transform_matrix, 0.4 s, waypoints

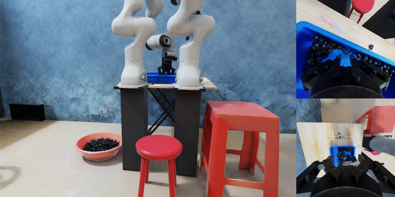R 324 -155 844, -3 0 -100, -100 -1 3, 85. L 275 -6 556, -17 4 -98, -42 90 11, 31. Camera -1143 -119 712, 96 17 -21, 17 -99 0
right matrix: 0.011 -0.999 -0.033 0.324 -1.000 -0.011 0.000 -0.155 0.000 0.033 -0.999 0.844; gripper: 0.085
left matrix: -0.893 -0.415 -0.175 0.275 -0.428 0.903 0.042 -0.006 0.140 0.113 -0.984 0.556; gripper: 0.031

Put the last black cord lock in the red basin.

left matrix: -0.891 -0.418 -0.175 0.263 -0.431 0.901 0.041 -0.008 0.140 0.112 -0.984 0.552
